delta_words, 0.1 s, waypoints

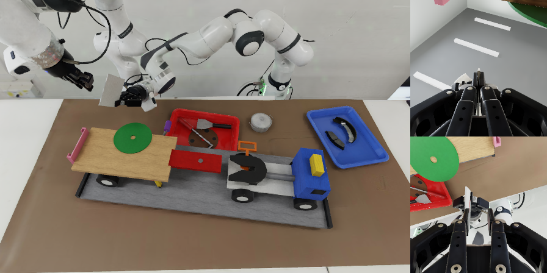R -354 511 553, 8 93 35, -94 -4 33, 28. L -312 654 618, -29 -48 -83, 93 7 -37, 4. Camera 907, 3 81 58, 100 -3 0

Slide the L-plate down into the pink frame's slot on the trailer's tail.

R right 23 up 5 away 18 tipaway 4 cw 3 tipright 1 close 1 L left 5 up 10 away 2 tipnear 3 cw 2 close 4
